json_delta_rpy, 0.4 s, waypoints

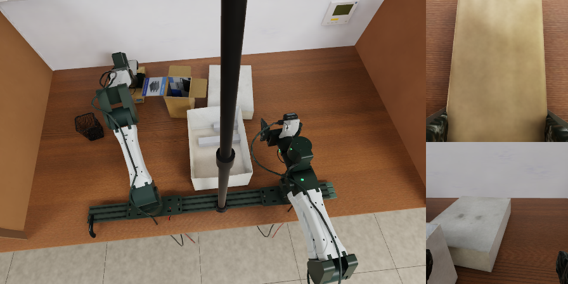R 240 -217 188, 99 12 -8, 12 -99 -5, 93. L 618 352 25, 58 0 -81, 0 -100 0, 65. Camera -190 34 890, 46 -3 -89, -9 -100 -2

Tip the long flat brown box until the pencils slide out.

{"right": {"position": {"x": 0.0, "y": 0.0, "z": 0.1}}, "left": {"position": {"x": -57.1, "y": 35.2, "z": 30.0}, "rotation": {"roll": 0.2, "pitch": -2.3, "yaw": 5.9}, "grip": 0.26}}
